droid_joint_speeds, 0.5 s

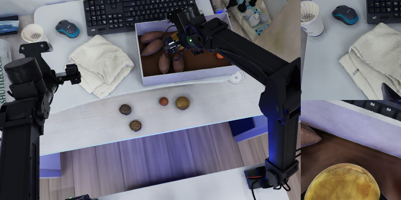R joints 22 125 104 -35 4 4, 519 -101 83, 49 14 -86, 29 -96 1, 62. L joints 3 76 65 -27 3 3, 407 308 217, 75 -3 -67, -3 -100 0, 87. Camera 73 93 821, 31 -6 -95, -18 -98 1

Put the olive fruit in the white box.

[0.04, -0.19, -0.06, -0.13, 0.03, 0.05, 0.16, 0.00, 0.00, 0.00, 0.00, 0.00, 0.00, 0.00]
